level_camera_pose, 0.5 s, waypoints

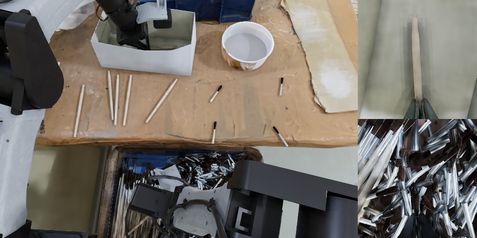R -13 693 53, -5 99 16, 90 -3 44, 4. L -96 525 430, 35 94 -4, 13 -9 -99, 6. Camera 553, -2 92 39, 100 2 0
R497673263495599516590497544004 L476631358535594496513491401006

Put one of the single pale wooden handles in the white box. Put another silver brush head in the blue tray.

R492672263491598517589500545000 L477629360539592498513493401000
